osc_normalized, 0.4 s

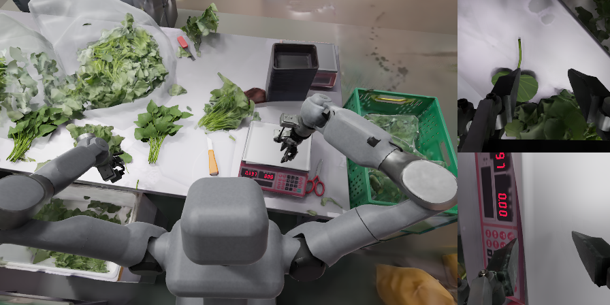R 397 -219 162, -3 18 -98, 100 -5 -4, 55. L 357 487 70, 20 13 -97, -55 83 0, 48. Camera -86 -6 1095, 47 1 -88, 2 -100 0

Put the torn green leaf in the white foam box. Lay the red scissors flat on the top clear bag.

[-0.063, -0.214, -0.001, 0.075, -0.022, -0.451, -0.25, 0.187, -0.061, 0.000, 0.016, -0.023, -0.151, -0.08]
